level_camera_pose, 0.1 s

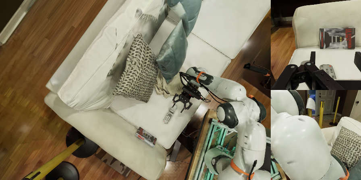R 305 1344 -70, -51 19 -84, -84 9 54, 69. Camera 1658, 0 100 5, 100 0 0
R576836232449519416416509554069

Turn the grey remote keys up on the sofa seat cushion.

R576833230448517417416508554069
